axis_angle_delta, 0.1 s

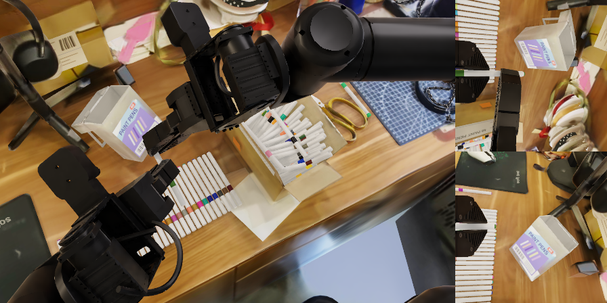R 478 -3 189, 29 49 -82, 6 -87 -49, 9. L 433 8 183, 53 -41 -74, -6 -89 45, 9. Camera 163 45 768, 38 -22 -90, -50 -86 0

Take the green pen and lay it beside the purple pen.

right position: -0.3 -0.2 0.6; gripper: 2.6
left position: -0.1 -0.2 -0.1; rotation: -0.14 0.04 -0.99 0.4; gripper: 0.0
